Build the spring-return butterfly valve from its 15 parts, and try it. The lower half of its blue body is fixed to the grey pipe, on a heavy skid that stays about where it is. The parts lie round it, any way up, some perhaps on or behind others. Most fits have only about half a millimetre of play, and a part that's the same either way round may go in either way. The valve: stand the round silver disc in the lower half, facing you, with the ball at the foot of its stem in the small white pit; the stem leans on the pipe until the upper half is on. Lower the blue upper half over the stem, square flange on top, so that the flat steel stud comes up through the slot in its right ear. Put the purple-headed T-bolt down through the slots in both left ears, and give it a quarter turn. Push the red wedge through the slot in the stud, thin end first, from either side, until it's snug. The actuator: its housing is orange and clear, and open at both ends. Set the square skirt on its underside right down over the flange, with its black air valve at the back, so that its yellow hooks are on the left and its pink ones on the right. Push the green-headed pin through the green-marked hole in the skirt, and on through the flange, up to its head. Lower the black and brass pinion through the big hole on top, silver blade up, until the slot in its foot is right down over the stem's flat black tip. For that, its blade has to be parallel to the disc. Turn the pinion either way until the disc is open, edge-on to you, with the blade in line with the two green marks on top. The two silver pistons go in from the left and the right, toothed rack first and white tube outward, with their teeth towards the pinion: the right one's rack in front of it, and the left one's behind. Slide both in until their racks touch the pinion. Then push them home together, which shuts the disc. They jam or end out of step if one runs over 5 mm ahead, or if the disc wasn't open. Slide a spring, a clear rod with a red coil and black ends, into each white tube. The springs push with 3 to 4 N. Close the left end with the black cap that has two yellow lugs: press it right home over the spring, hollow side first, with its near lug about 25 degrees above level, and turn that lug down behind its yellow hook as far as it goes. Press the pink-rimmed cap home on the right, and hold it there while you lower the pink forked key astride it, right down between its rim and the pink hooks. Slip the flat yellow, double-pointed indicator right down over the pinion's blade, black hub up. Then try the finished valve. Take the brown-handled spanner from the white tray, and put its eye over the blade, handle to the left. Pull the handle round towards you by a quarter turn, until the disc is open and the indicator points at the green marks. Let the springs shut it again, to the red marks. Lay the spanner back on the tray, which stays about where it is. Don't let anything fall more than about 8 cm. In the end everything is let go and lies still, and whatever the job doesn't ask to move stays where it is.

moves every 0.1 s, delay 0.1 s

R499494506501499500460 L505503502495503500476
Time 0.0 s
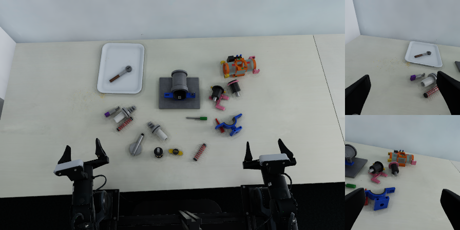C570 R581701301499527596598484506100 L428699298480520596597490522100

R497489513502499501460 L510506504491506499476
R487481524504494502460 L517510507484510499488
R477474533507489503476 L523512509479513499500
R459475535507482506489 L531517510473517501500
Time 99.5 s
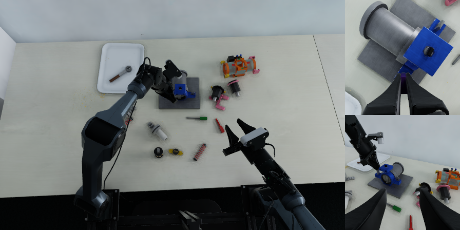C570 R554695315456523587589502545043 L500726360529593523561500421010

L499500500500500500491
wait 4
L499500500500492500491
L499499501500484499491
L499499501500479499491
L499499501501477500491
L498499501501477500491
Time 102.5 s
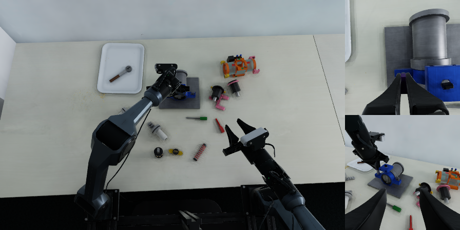C570 R554695315456523587589502545043 L499726361499592538600501501010

hold
L501500500500500500518
L502500500500500499518
L502496498500500499513
L502492496
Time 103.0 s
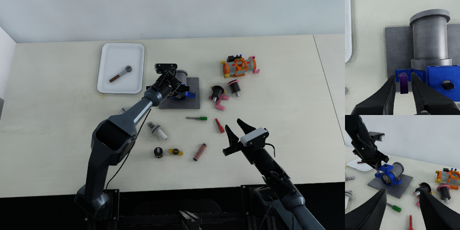C570 R554695315456523587589502545043 L499726361499592538600501501026

L502476489
L501461482
L502468484
L503481490
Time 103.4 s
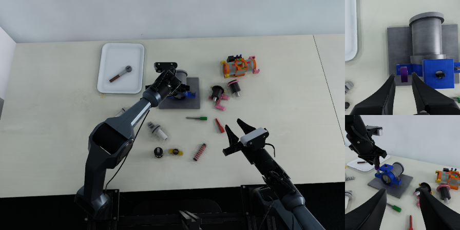C570 R554695315456523587589502545043 L498719358498592539600502501027

L504494496
L504498498
L504498498
L504498498
L504498498
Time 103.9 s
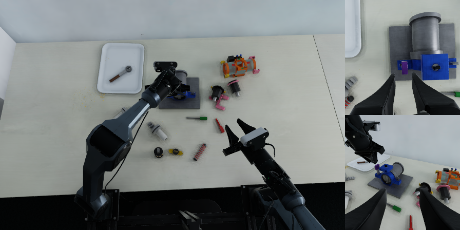C570 R554695315456523587589502545043 L498716357498592539600502501027

L503498498
L502499499
hold
hold
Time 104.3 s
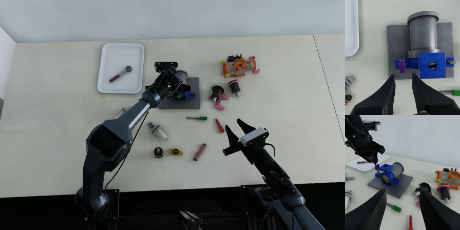C570 R554695315456523587589502545043 L499716357499592538600501501027

hold
R500509502496501498500 L500493495501505497516
R501518504491501496500 L500486490502509494516
R504533507485503493500 L500476479506515490508
R506542508480504492500 L499471472510519486500
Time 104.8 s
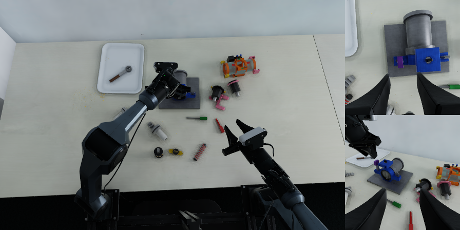C570 R554700316457529585590502544043 L500712354505592539600497494042

R508553506476505489500 L494465462516522483500
R510560503472505488500 L489461455521523481500
R511560498472505488500 L479463450527519482500
R510557494474504488500 L471466449531516483500
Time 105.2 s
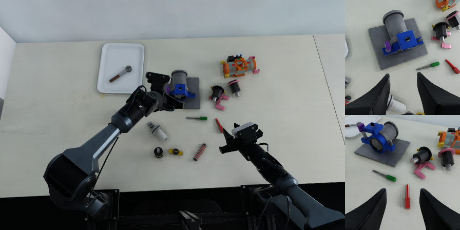C570 R557718317467558575592502540043 L498699338533580550593482468042

R507545495480503491500 L460477452534509486500
R504534498486502493500 L452486456536504489500
R501521503493501496500 L449497464534498493500
R499514506497500498500 L448503470531495496500
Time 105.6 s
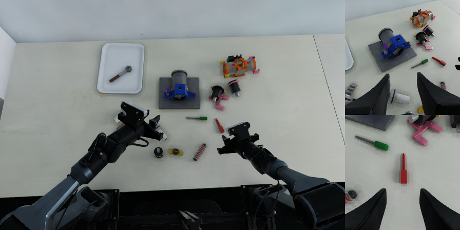C570 R560734315476577559593501536043 L486692320550552569585484450042

R498505507 L454507478525493499500
R497499506 L460509483520492501500
R497497505 L470509490515493501500
R497497504 L476508494511493501500
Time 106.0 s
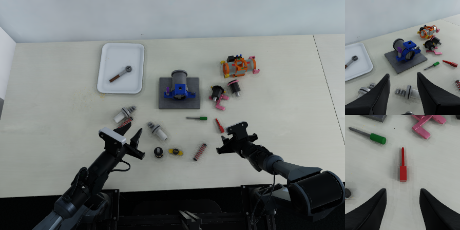C570 R560737315477579557593500536043 L472694311547530583587496451042

R497497504 L485504498507495501500
R497497504 L491503500503496501500
R498498503 L495501501502497501500
R499499502 L496502501
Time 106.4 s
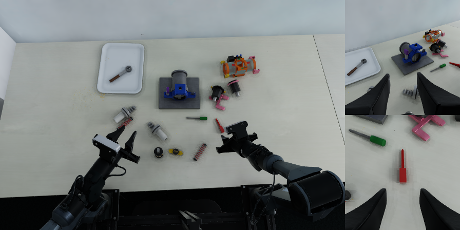C570 R559736316477578558593500536043 L467695309544524586589500455042

L497502501
L498503501
L498502501
L499502501
